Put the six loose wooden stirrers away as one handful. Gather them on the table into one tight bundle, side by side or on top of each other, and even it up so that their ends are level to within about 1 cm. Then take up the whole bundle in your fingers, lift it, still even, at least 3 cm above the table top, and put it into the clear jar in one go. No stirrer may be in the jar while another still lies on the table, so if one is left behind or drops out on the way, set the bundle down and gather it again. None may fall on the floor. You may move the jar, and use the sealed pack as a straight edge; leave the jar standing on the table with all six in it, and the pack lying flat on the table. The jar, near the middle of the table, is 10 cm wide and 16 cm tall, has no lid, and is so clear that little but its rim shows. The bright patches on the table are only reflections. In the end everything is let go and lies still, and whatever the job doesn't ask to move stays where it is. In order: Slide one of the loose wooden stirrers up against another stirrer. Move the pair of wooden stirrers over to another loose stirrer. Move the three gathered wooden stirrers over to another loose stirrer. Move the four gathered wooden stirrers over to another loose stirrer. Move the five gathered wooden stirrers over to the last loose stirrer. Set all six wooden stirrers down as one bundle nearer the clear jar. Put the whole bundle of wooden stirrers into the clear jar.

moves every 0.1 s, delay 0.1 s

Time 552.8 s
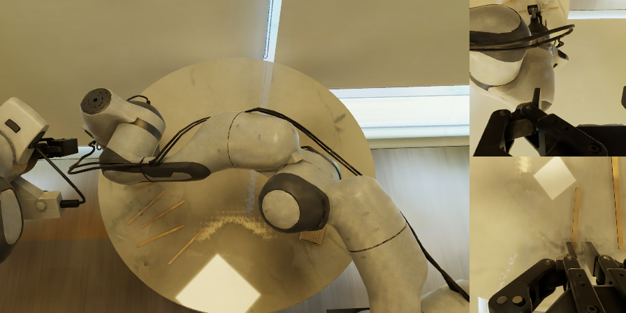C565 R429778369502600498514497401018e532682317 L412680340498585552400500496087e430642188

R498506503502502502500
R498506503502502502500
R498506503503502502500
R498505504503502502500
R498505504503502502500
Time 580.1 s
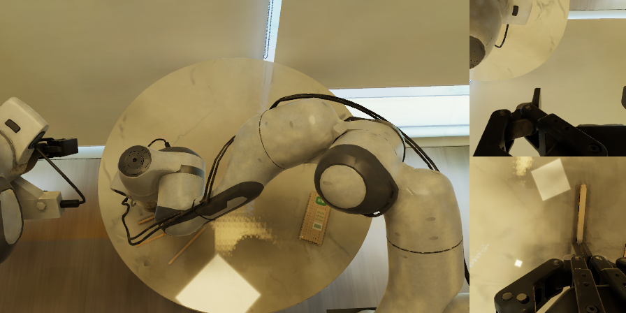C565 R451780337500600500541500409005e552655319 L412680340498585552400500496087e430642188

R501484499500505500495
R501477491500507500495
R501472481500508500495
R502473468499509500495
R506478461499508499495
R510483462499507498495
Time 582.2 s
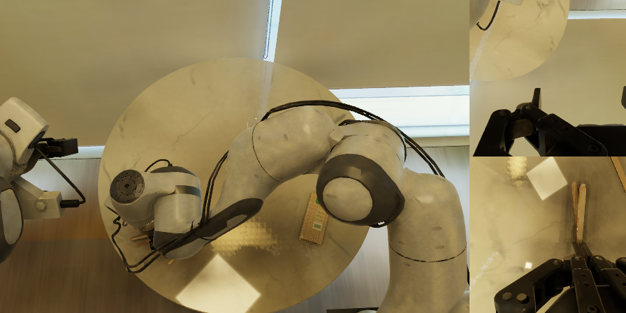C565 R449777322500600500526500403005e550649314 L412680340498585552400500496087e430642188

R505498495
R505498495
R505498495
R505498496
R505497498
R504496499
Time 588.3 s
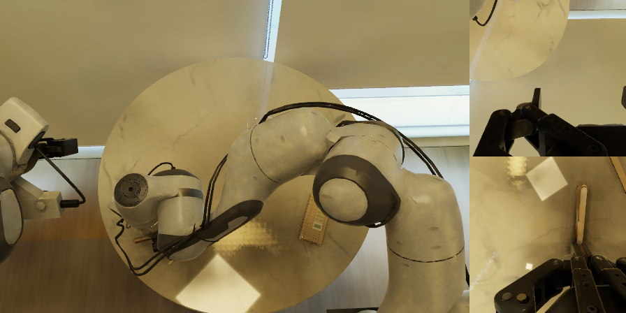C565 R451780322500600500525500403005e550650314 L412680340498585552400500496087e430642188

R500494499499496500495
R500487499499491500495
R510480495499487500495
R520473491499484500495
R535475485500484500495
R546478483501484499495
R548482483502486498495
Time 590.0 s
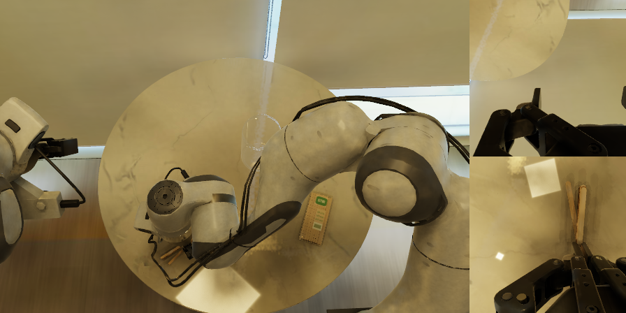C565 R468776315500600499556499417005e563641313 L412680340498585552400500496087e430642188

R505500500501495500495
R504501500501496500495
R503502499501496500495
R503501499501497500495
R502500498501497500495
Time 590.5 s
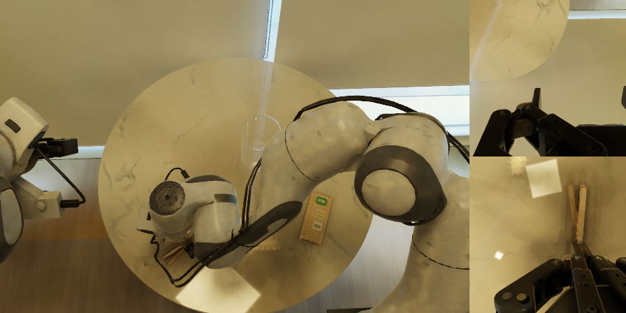C565 R468777315500600499557499418005e563642313 L412680340498585552400500496087e430642188

R502499498501497500495
R502499498501497500495
R502498498501497499495
R502498498501497499495
R502498500
R502498501
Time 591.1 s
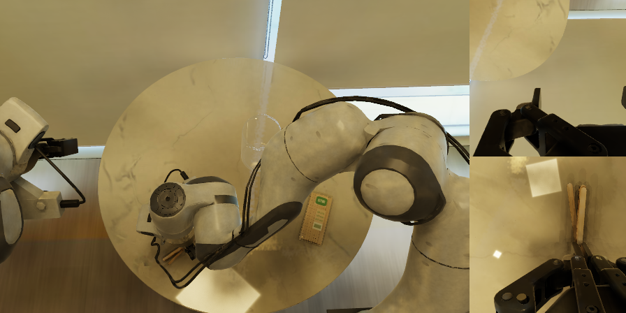C565 R468778315499600499559499419005e562642313 L412680340498585552400500496087e430642188

R503498502
R503498502
R503498502
R502498502
R502498501
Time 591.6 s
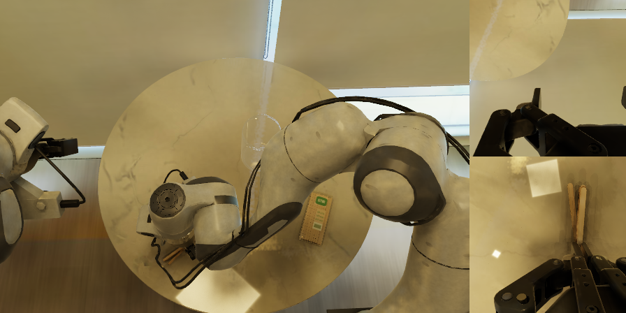C565 R468778315500600499560500420005e562642313 L412680340498585552400500496087e430642188

R501499500
R501499500
hold
hold
hold
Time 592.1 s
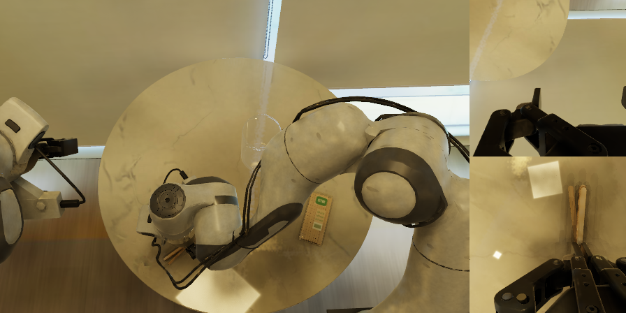C565 R469777315500600500560500420005e562641312 L412680340498585552400500496087e430642188

hold
R501502499e500501501
R501506500e499503503
R502508500e498504503
R501507500e498504503
R499505500
R497503499
R496502499
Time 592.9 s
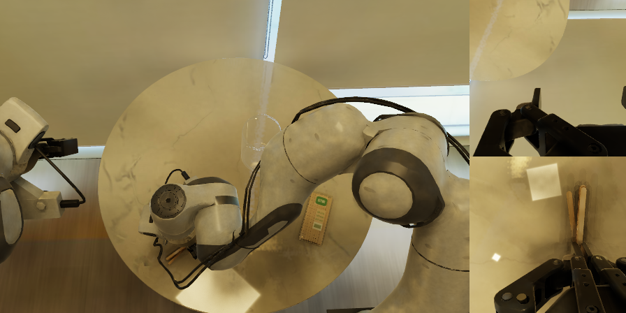C565 R470779316501600500560500420005e562641313 L412680340498585552400500496087e430642188

R496502499
R496502499
R497502499
R497502500
R497502500
R497502500
R497502499
R497502499
R498501500
R498501500
hold
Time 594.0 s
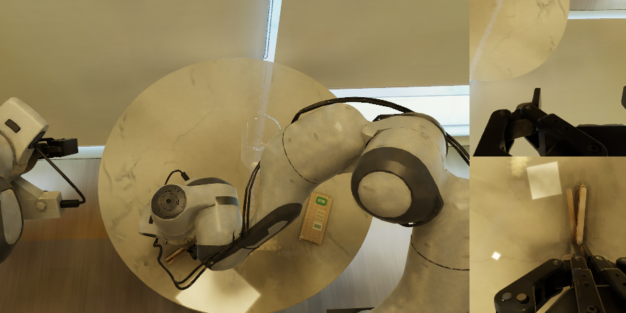C565 R469779315500600500560500420005e562642313 L412680340498585552400500496087e430642188

hold
hold
hold
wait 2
R501500500500500500517
R500501501500500500517
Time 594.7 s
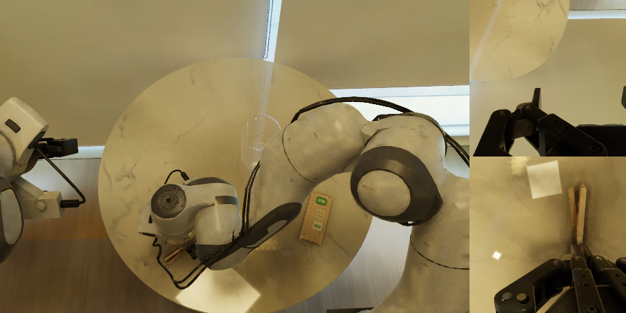C565 R469779315500600500559500419005e562642313 L412680340498585552400500496087e430642188

R500502501500500500516
R500504501500500500507
R500505501
R500505500
R499505500
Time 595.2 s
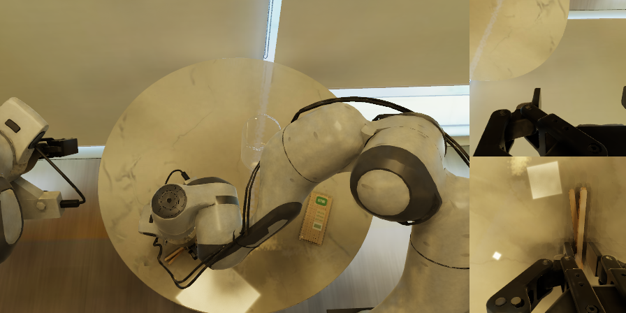C565 R469780316500600500559500419022e562642314 L412680340498585552400500496087e430642188

R498505500
R498505500
R499506499
R499506499500500500485
R499506499500500500485
R500507499500500500488
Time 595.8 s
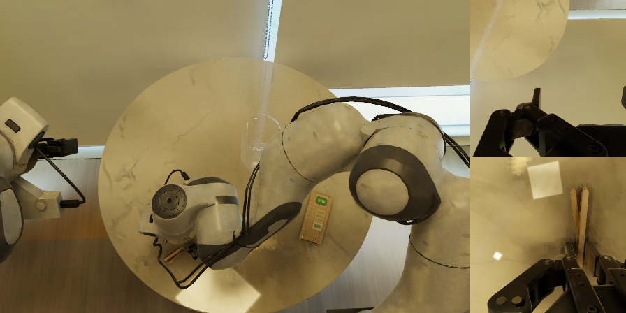C565 R469780316500600500559500419014e561643314 L412680340498585552400500496087e430642188

R500507499
R501507499499500500493
R501507499499500500493
R501505499499500500493
R501503499499500500495
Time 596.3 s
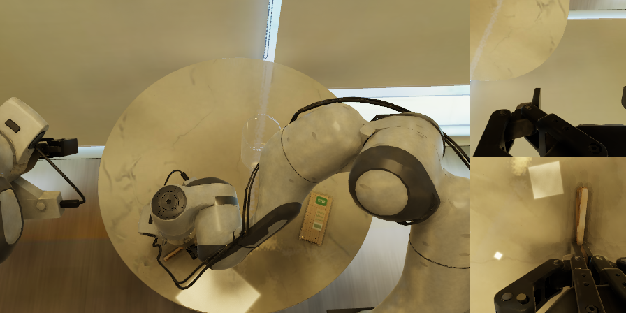C565 R469780316500600501559501420005e561643314 L412680340498585552400500496087e430642188

R501494499499509500495
R501486499499517500495
R510478505499524500495
R520470510499527499495
R533470518500527499495
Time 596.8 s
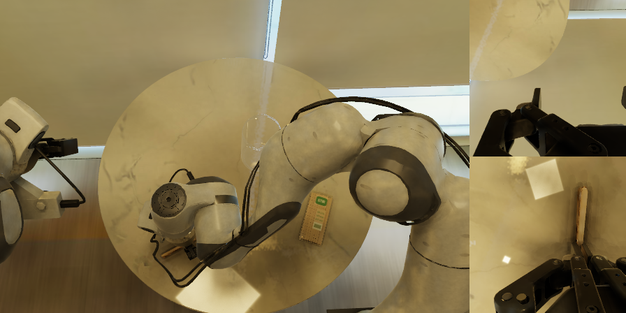C565 R468779316499600499546500411005e562642313 L412680340498585552400500496087e430642188

R544474522501527499495
R543481516501521498495
R545487515501521498495
R546490514500522498495
R539491511500519498495
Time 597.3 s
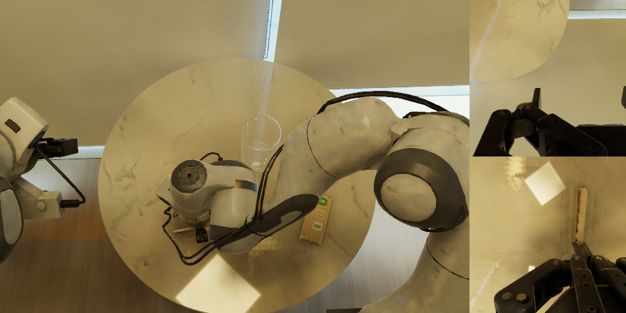C565 R480774327499600499515500401005e570635309 L412680340498585552400500496087e430642188

R542491514500520498495
R542491515501520498495
R539492513501519499495
R537492512501520498495
R534493509501520498495
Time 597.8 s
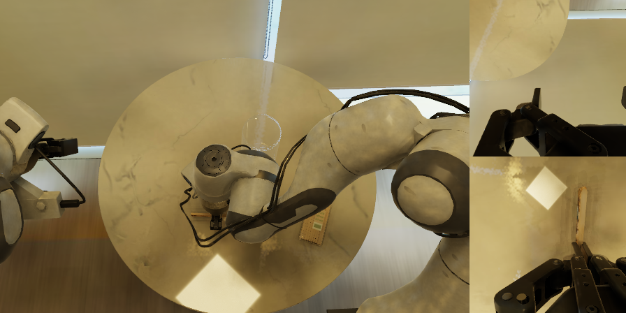C565 R490773334498600499494499400005e575632307 L412680340498585552400500496087e430642188

R529493507501519498495
R522498503501519498495
R516502499501518498495
R512504496500516498495
R508505494500514498495
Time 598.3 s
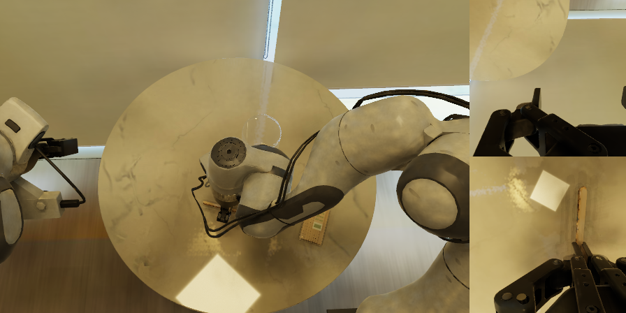C565 R497774338499600499472499404005e577630305 L412680340498585552400500496087e430642188

R506502495501510499495
R505503495501506499495
R505503496501503499495
R506503496
R506503496
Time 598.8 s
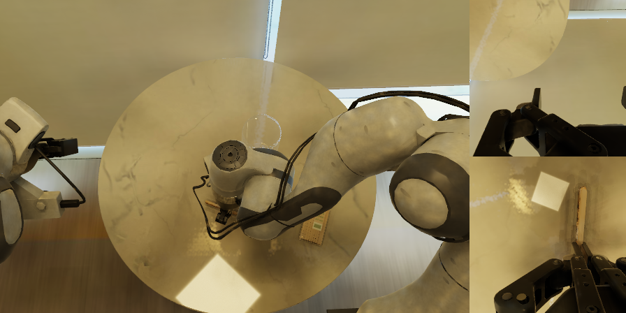C565 R497777337499600499462499407005e575631305 L412680340498585552400500496087e430642188

R505502496
R505501496
R504500496
R504500496
R504500496
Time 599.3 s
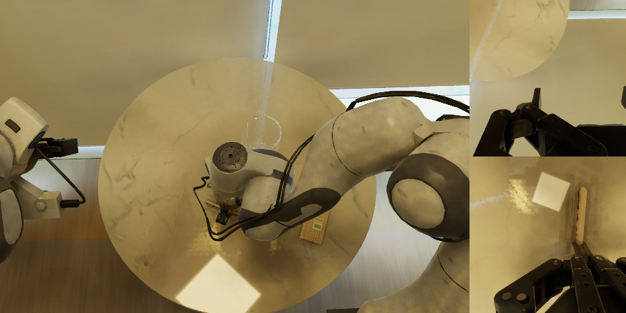C565 R497778337499600500462499408005e574631305 L412680340498585552400500496087e430642188

R504499497
R504499498
R503498500
R503497501
R502497502
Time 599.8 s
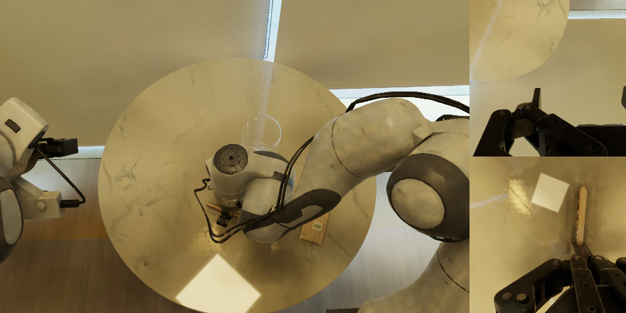C565 R498778336499600499462499408005e574631305 L412680340498585552400500496087e430642188

R502497502
R501498501
hold
hold
hold
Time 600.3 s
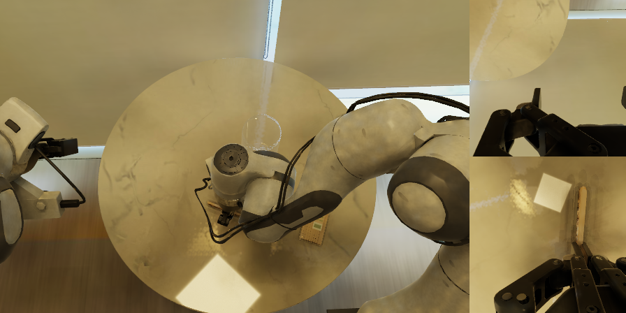C565 R499777337500600501462500407005e574630304 L412680340498585552400500496087e430642188

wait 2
R500503500e500502503
R500508500e499505507
R500510500e498507508
R499509500e499506508
R498507499
R497506499
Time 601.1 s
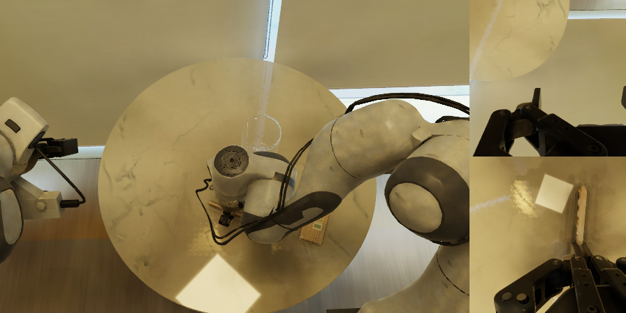C565 R500778337501600501462501408005e573630304 L412680340498585552400500496087e430642188

R497506499
R497505499
R497505499
R497505499
R497504500
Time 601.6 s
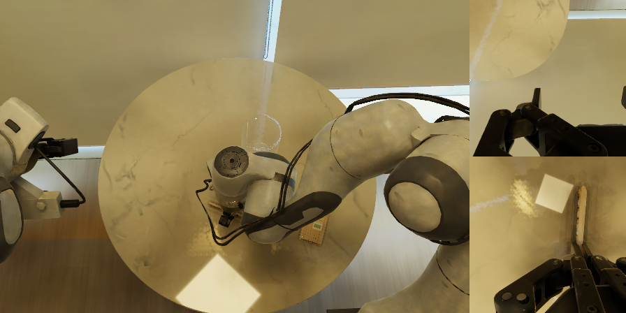C565 R499779337500600501462501408005e573631304 L412680340498585552400500496087e430642188

R497503501
R497501502
R498500503
R499499503
R500499502
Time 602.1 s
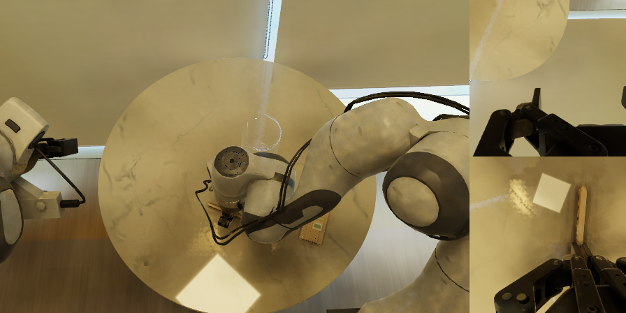C565 R499780336500600500462500408005e574632306 L412680340498585552400500496087e430642188

hold
hold
hold
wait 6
R502500500500500499535
R502500500500500499535
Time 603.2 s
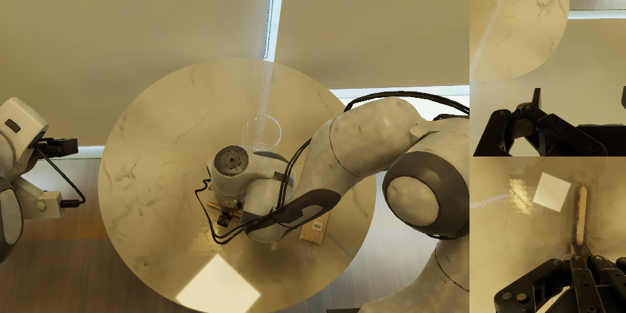C565 R498780337499600500462500408006e574632306 L412680340498585552400500496087e430642188

R502499500500500499533
R502498500500500499524
R497491502496500492514
R491483504493500485505
R482476505490500480500
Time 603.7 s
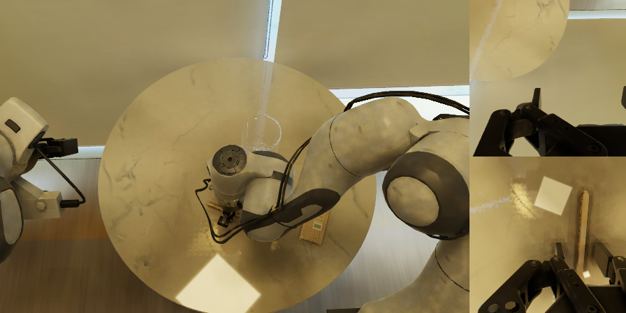C565 R500779338504600500461501408040e573632306 L412680340498585552400500496087e430642188

R473472504488500479500
R469480501486500478500
R469490500484500478500
R470499500483500478500
R471507501482501478500
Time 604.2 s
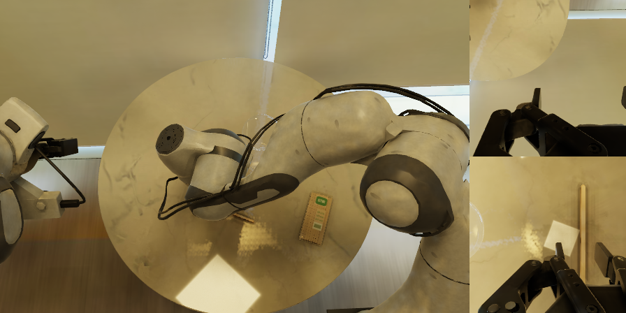C565 R495769341534594493462507408040e563638309 L412680340498585552400500496087e430642188

R473512500481502478500
R474514500481502477500
R478518497484502484500
R481521495488502492500
R486516494491501498500
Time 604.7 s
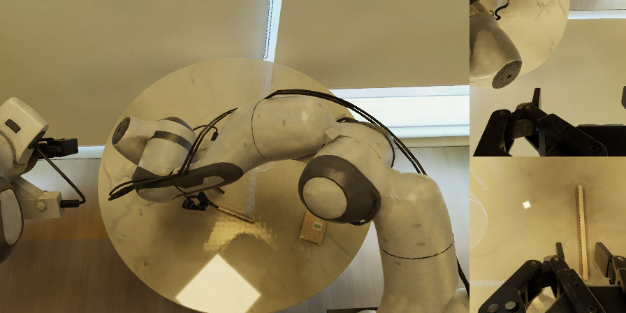C565 R490772343559579481463506407040e546657317 L412680340498585552400500496087e430642188

R492511495493501500500
R494507496494500500500
R495504495495500500500
R494504494495499500500
R494505493495499500500
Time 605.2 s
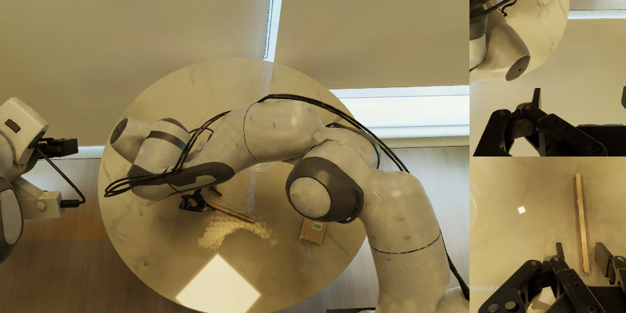C565 R489777343560577478461504408040e543663319 L412680340498585552400500496087e430642188

R494505493495499501500
R495505493496499501500
R495504493496499501492
R495504494496499501492
R494504494496499501488
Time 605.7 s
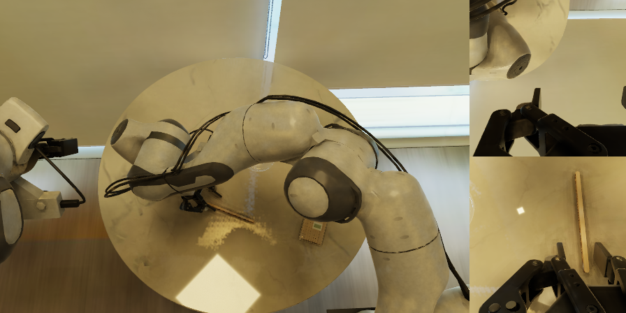C565 R489778343560577477461503408035e542664319 L412680340498585552400500496087e430642188

R494505494496499501494
R494505494496499501495
R494505494496499501500
R494505494497499501500
R494505495497499501500
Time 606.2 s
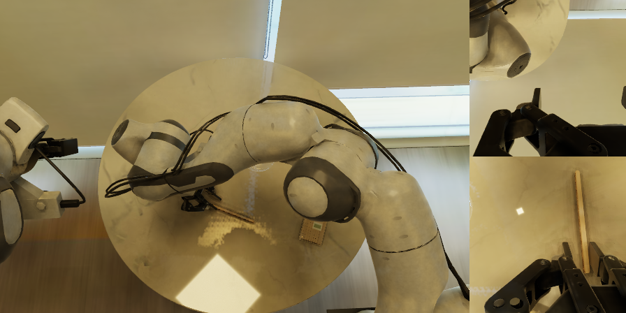C565 R489779343560577477461503408026e542665319 L412680340498585552400500496087e430642188

R493504495497499501500
R493503495497499501500
R493503495497499501500
R493503495497499501500
R494503494497499501500
R495503494497500501500
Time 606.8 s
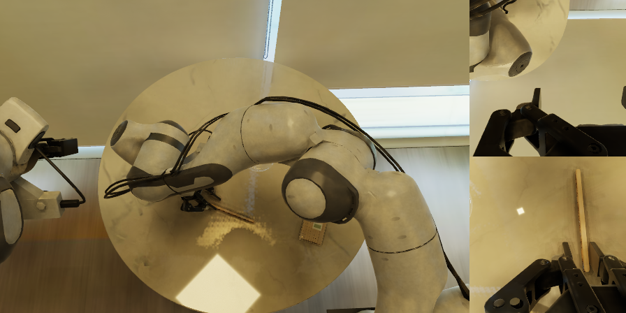C565 R488779343560576477462502408026e541665319 L412680340498585552400500496087e430642188

R497503495
R499503497
R500503498
R500503498
R500503498
